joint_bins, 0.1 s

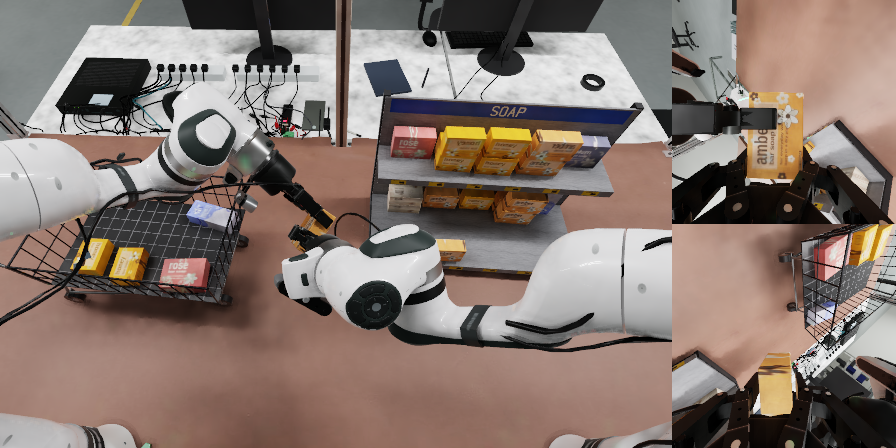R joints 27 11 35 -114 -71 147 -40, 401 73 313, 66 33 -67, 21 78 59, 49. L joints -7 13 -29 -107 -48 117 -138, 441 46 326, -32 -68 -66, 67 34 -66, 63. Camera -6 10 1011, 54 1 -84, 2 -100 0

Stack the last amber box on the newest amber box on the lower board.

128 128 128 128 128 128 128 25 128 128 128 128 128 128 128 66
